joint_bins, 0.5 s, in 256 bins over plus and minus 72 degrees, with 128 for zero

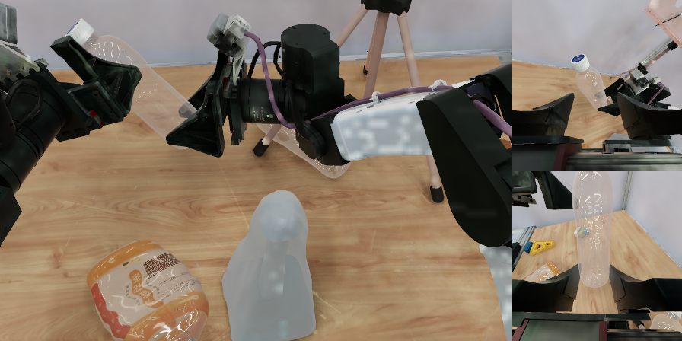R joints 26 125 81 36 -52 0, 445 62 158, 20 98 -9, 97 -21 -11, 55. L joints -18 79 41 38 2 -28, 418 149 257, 94 -34 0, -30 -83 48, 90. Camera -121 1 707, 65 -5 -76, -7 -100 0

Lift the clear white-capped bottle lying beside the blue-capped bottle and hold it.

129 128 128 131 129 128 40 128 128 128 129 128 128 254
